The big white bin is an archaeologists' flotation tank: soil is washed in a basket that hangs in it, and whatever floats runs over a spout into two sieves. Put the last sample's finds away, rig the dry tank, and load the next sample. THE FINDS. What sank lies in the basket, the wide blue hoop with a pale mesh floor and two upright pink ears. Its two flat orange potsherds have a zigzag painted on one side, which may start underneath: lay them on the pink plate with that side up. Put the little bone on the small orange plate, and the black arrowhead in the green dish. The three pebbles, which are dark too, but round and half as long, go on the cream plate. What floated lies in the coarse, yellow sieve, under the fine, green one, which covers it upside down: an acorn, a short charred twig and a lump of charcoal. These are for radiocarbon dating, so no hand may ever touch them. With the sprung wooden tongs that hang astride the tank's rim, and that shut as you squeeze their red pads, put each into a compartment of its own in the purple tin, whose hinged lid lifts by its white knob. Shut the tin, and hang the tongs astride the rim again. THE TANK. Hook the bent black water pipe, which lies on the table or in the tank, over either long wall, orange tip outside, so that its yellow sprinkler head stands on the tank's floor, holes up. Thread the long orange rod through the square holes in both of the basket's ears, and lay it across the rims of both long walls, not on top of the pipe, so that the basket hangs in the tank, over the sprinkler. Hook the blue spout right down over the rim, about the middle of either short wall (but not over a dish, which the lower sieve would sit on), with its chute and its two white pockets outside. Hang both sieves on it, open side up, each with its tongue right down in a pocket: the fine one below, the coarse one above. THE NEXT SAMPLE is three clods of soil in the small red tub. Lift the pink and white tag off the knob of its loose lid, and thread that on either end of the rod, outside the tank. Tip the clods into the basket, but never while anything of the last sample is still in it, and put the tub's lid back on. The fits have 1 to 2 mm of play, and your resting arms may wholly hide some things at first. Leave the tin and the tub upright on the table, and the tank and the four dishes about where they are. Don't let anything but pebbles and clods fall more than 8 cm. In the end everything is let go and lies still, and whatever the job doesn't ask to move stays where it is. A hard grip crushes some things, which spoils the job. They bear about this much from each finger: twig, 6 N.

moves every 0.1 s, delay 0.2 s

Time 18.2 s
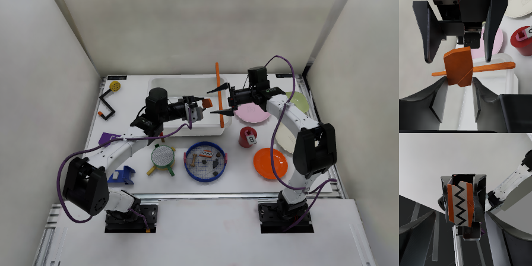C559 R511666382403525497519565427068 L508668384591513538520567429032

R500495498502501500460
R500494499502500501460
R500496499501499501466
R500496499501499501467
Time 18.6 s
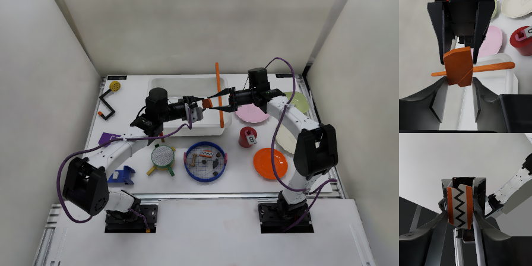C559 R511666382403526500518565426034 L508668384592513538520567429032

R500496499501499501467
R500496499
R500496499
R500496499
R500496499
R500496499
R500496499
R500497499
R500497499
R500497499
R500497499
R500497499
R500497499
R500497499
R500497499
R500497499
R500497499
R500497499
R500497499
R500497499
R500498499
R500498499
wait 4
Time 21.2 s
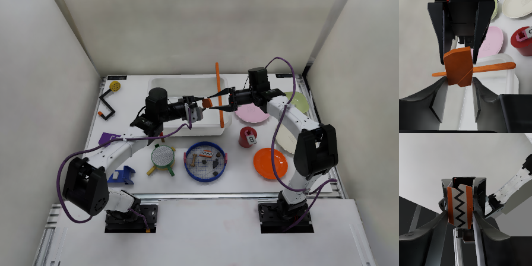C559 R511666382403525500518566427034 L508667384592512538520567429032

L500502500499500500526
L500502500499500500526
L500502500499500500525
R500506503499502498490
R499513507497504496490 L500502500
R499516508496504496490 L500502500
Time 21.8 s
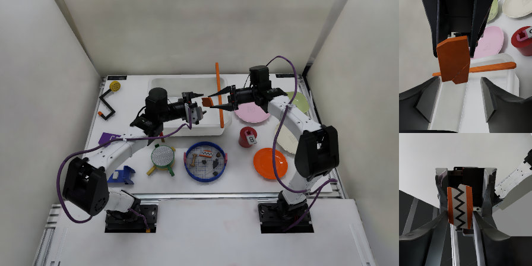C559 R511662380402522497518569430034 L508667384591512538521568429057

R499515508496504496490 L500502500
R499515507496504496490 L493501497
R499514506496503497490 L487500494
R500513504496502497490 L483499492
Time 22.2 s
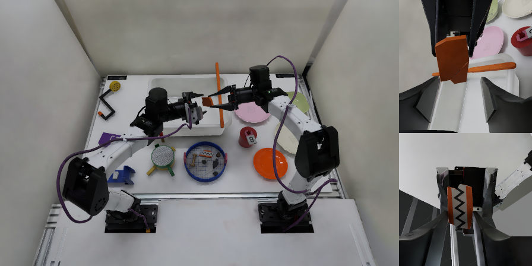C559 R511662381403522498517569430034 L508667384591512538521567429057

R500511502496501498490 L483499489
R500510501497500498490 L486498487
R500506500 L489500488
R500504499 L490503489
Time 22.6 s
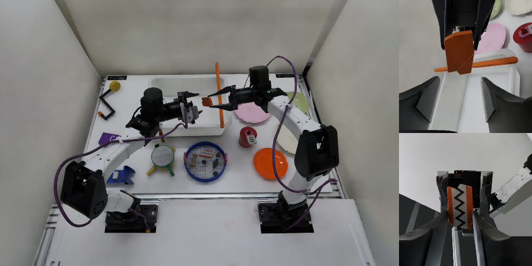C559 R511664382403525500517567428034 L504666384591512540522567429057

L490504489
L490503489
L492502489
L495502491501503501500
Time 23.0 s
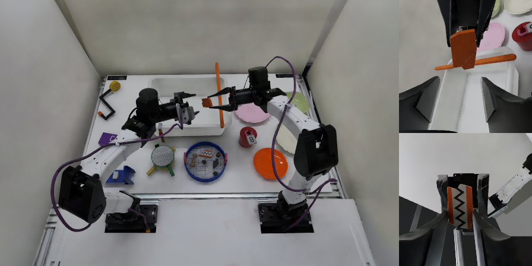C559 R511665382403526500518565426034 L501666382591512540523567429057

L498503492501503501500
L498505493
L498504494
L498504494
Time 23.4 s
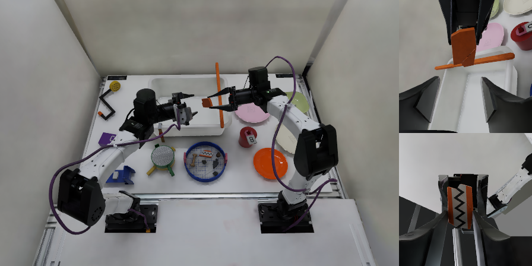C559 R511665382403526500518566427034 L500665381591512540522567429057

L498501495
L499500497
hold
hold
